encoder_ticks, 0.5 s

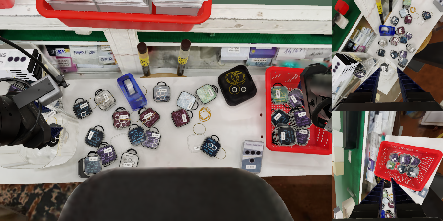R joints -34 -96 43 -133 -60 64 49, 328 -346 172, 33 -16 -93, -93 -20 -30, 23. L joints -68 105 -73 -142 85 48 85, 266 226 210, 20 -29 -94, -82 -57 0, 49. Camera 148 -20 887, 19 0 -98, -2 -100 0
1659,959,2536,537,1367,2776,2610,23,1273,3247,1214,428,3016,2593,3019,49

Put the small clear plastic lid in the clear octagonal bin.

1659,959,2536,537,1367,2776,2610,24,1335,3397,1147,478,3154,2465,3283,30
